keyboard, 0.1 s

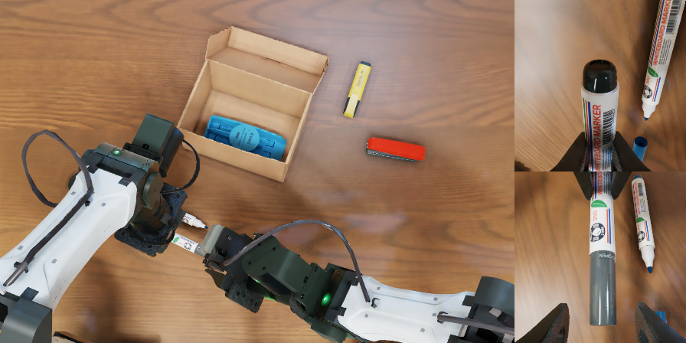R -37 847 141, -69 65 32, 42 0 91, 41. L -120 836 182, 12 99 -7, 43 2 90, 14. Camera 914, 3 95 32, 100 -3 0

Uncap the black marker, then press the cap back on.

R> x1 L> x14
